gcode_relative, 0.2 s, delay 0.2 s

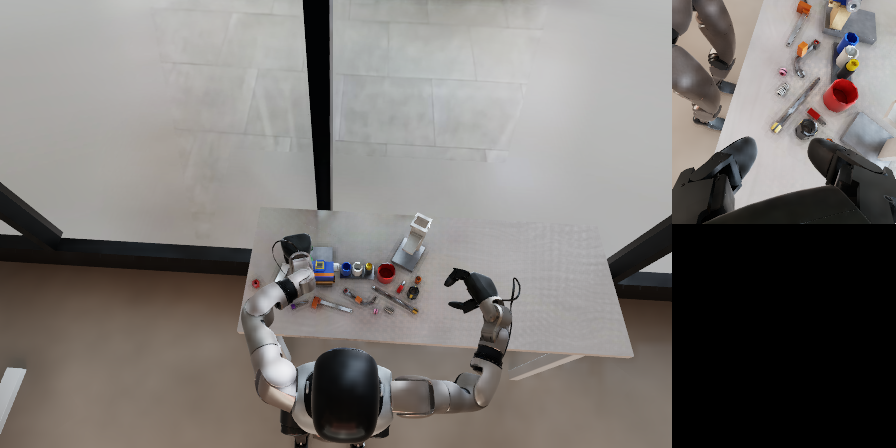R 289 -282 190, 0 64 -77, 97 19 16, 41, tips -13 58 129, -14 107 127, -47 42 59. L 398 130 129, 2 -10 -99, 100 8 2, 12, tips 5 74 122, 6 93 128, 45 42 56. Camera -99 14 1254, 48 3 -88, 6 -100 1

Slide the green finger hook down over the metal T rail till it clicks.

T1 G91 G1 X0.2 Y3.4 Z-9.3 A-0.4 B0.4 C-2.7 S31.0
T1 M100 (thumb) 0.2 1.0 -0.1
T2 G91 G1 X-0.2 Y1.0 Z3.8 A-0.1 B-0.1 C0.0 S23.0
T2 M100 (thumb) 0.3 -1.1 0.4
T2 M100 (index) 0.2 0.9 0.4
